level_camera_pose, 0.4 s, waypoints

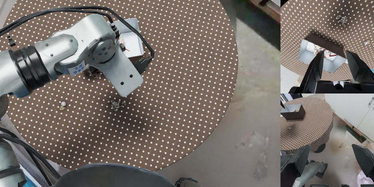R 288 526 7, -23 56 80, 97 10 21, 82. L -68 605 215, 1 100 6, -78 4 -63, 43. Camera 718, 0 97 25, 100 0 0
R572632252477556580597510521082 L483651304501600506422504437043

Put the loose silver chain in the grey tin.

L488666289500600500422500438043
